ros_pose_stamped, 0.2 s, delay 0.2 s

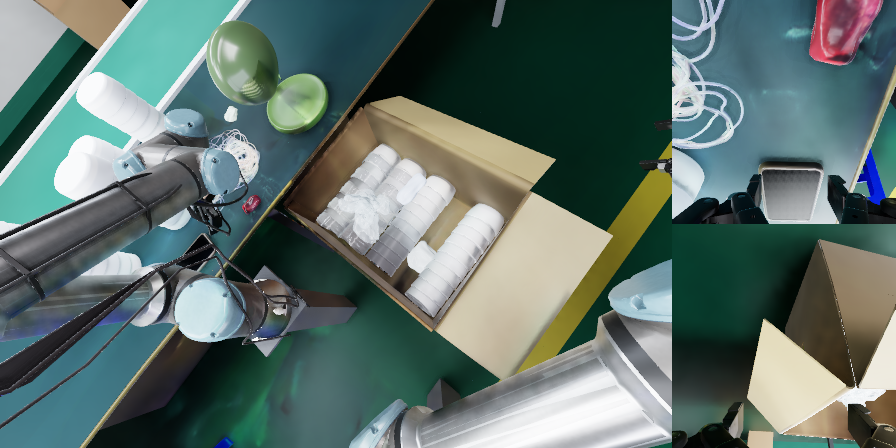R 788 -191 -3, -15 73 -67, -98 -20 1, 87. L 69 540 61, -62 6 -78, -7 -100 -2, 60. Camera 263 -49 698, 3 40 -92, 60 -74 -31
right_pose: {position: {x: 0.7881, y: -0.1906, z: -0.0033}, orientation: {x: -0.706, y: 0.581, z: 0.315, w: 0.256}}
right_gripper: {position: 0.0874}
left_pose: {position: {x: 0.0688, y: 0.5404, z: 0.0608}, orientation: {x: -0.943, y: 0.032, z: 0.331, w: 0.020}}
left_gripper: {position: 0.0597}

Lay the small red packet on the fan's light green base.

right_pose: {position: {x: 0.7881, y: -0.1905, z: -0.0033}, orientation: {x: -0.706, y: 0.581, z: 0.315, w: 0.256}}
left_pose: {position: {x: 0.1946, y: 0.5039, z: 0.0778}, orientation: {x: -0.965, y: 0.033, z: 0.259, w: 0.008}}
left_gripper: {position: 0.0596}
